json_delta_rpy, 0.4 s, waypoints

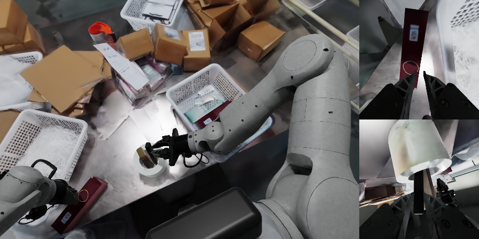R 305 39 134, 33 85 -41, -84 46 29, 22. L 286 360 92, 0 -1 -100, 76 65 0, 20. Camera 117 6 808, 36 -16 -92, -41 -91 0

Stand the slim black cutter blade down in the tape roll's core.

{"right": {"position": {"x": 0.0, "y": -1.2, "z": -5.6}, "rotation": {"roll": -0.5, "pitch": 0.3, "yaw": 0.1}, "grip": 0.42}, "left": {"position": {"x": -0.1, "y": 0.1, "z": -0.1}}}
